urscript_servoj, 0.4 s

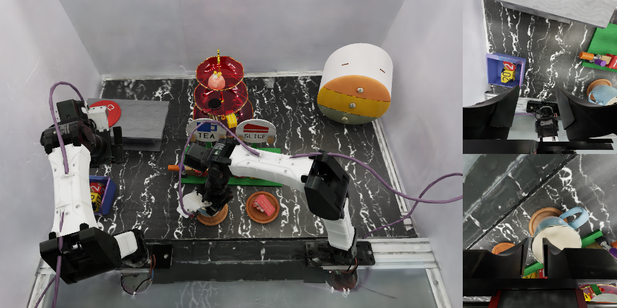R joints 66 113 96 -67 -27 -75, 123 70 102, -37 28 -89, 62 78 -1, 26. L joints 18 69 73 -68 4 8, 230 368 204, 45 6 -89, 14 -99 0, 66. Camera -189 3 940, 51 1 -86, -1 -100 -2
servoj([1.1500, 1.9680, 1.6725, -1.1609, -0.4717, -1.3044]) # right
rq_move(185) # right
servoj([0.3150, 1.1980, 1.2693, -1.1858, 0.0781, 0.1397]) # left
rq_move(77) # left

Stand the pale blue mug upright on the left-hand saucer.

servoj([1.1484, 1.9714, 1.6781, -1.1831, -0.4781, -1.3055]) # right
rq_move(170) # right
